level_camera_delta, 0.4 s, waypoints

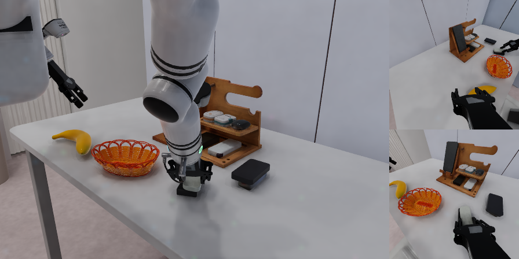R -5 336 595, 7 76 64, 99 0 -10, 39. L -338 252 912, 57 82 7, 12 0 -99, 61. Camera 371, 0 35 94, 100 0 0

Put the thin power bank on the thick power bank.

R497478509500503500489 L500500500500500500501
